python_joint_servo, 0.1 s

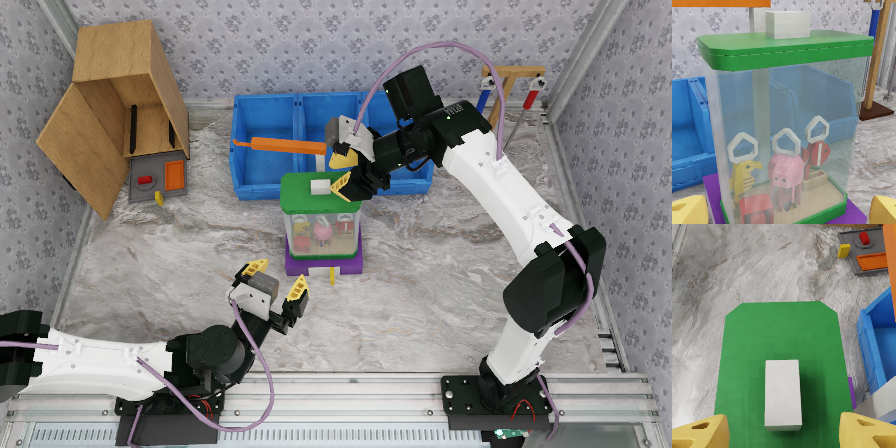R joints 28 100 101 -58 -46 -49, 308 -5 292, -1 81 -58, 100 2 1, 45. L joints -84 52 7 46 -58 0, 168 88 204, 91 -43 0, -43 -91 0, 64. Camera -153 -5 943, 49 0 -87, 0 -100 0
right.servo_j([0.484, 1.741, 1.770, -1.019, -0.809, -0.851])
right.gripper.move(0.045)
left.servo_j([-1.473, 0.909, 0.119, 0.810, -1.012, 0.008])
left.gripper.move(0.064)

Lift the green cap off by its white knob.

right.servo_j([0.516, 1.746, 1.709, -0.903, -0.786, -0.803])
